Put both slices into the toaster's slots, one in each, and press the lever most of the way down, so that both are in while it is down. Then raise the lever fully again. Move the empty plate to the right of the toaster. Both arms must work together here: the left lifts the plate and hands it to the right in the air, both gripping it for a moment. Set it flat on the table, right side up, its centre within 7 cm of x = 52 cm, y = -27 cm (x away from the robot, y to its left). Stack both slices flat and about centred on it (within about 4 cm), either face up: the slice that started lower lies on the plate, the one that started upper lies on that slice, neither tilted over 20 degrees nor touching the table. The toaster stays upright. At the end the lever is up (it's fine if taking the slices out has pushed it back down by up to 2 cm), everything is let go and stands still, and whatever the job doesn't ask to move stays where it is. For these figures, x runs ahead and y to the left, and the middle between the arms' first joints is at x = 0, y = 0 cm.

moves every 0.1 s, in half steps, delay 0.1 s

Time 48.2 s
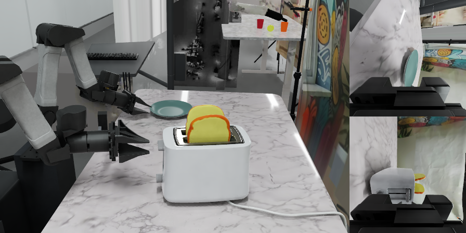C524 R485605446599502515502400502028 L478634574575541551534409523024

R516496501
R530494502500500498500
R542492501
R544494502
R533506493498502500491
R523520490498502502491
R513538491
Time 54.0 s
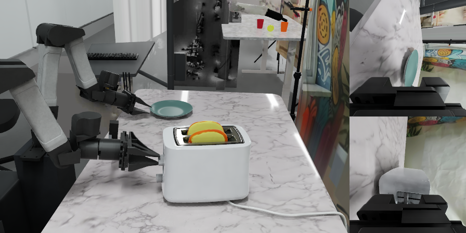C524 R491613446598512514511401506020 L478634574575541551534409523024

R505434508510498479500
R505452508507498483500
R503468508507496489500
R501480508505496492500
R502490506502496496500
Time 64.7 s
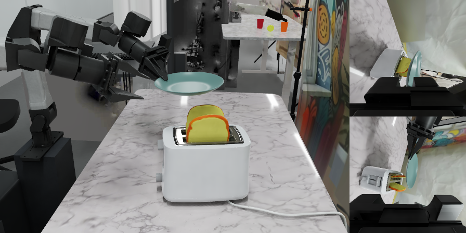C524 R484563439583537542532407518046 L496573473577539449531408475005

R493518489491494515500 L495492459501516508496
R495522490491494515500 L495494467501512508496
R497524490491496513500 L494496469500512506496
R499520488491496511500 L494494471500510506496
R499516488493498511500 L494494471500510506496
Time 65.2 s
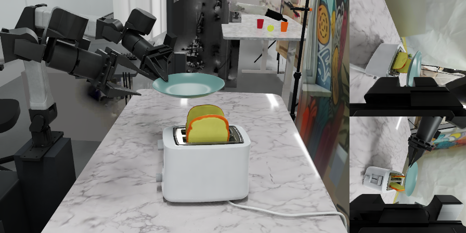C524 R483562439580541545535409521046 L496572466572541443530409472005

R501514488493498509500 L496492474500510506496
R501512488493498509500 L496490474500510504496
R501514488493498509500 L496492474500510504496
R501516488493498509500 L494494477500508504496
R501518490493500507500 L493496483500508504496
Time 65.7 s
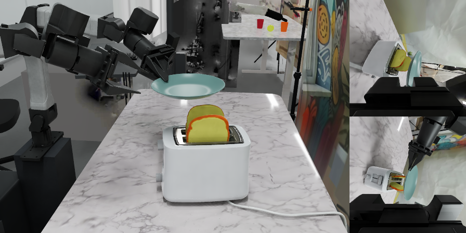C524 R483560438578543545536410523046 L496571462569541441529409471005

R501520490493500507500 L495498490500506506496
R501520490495500508500 L497498492500504504496
R501520490495500508500 L497496492
R501516490496500506500 L497496492
R500510494 L496498494
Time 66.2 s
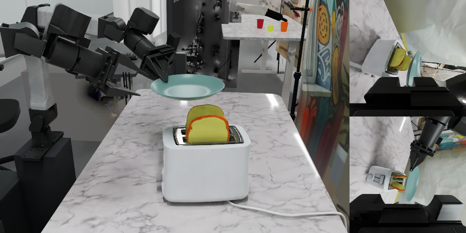C524 R483562437577546545539411524046 L496571461568541440529409470005

L496498494
L496502498
hold
hold
hold
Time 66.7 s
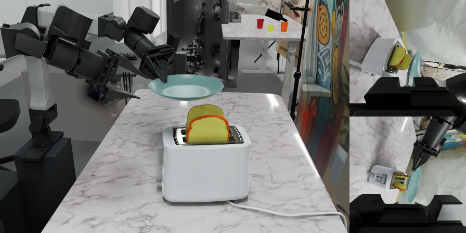C524 R483563437576547544540412526046 L495570460567542439530409470005

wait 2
R506496504
R511496507500500498500
R523504514
R531514519
R525512516
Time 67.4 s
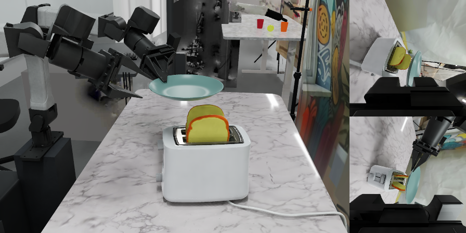C524 R485564438576548544540412526046 L495570460567542439530409470005

R525508516
R523498516503502492500
R525496516503502490500
R521498516503502492500
R517498517502502494500
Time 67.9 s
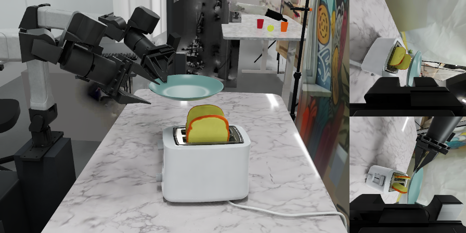C524 R490567439576548544541413526046 L495570460567542439530409470005

R515500517502502494500
R517500517502500494500
R515498515502502494500
R513498513
R511496513
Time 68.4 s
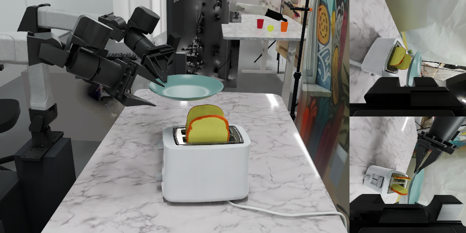C524 R492569441576548544540412526046 L495570460567542439530409470005

R507492513502500494494
R507492513502500494494
R505492512502500496483
R503492512502500496486
R503492512502500496494
